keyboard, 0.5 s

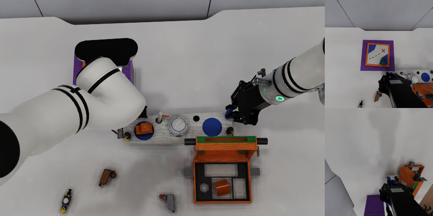R 143 854 273, -41 91 -2, 5 -1 -100, 13. L -75 853 261, -1 98 17, 100 0 5, 13. Camera 931, 0 95 31, 100 0 0

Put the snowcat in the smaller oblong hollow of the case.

R> a1 x13 L> r3 s1 z15
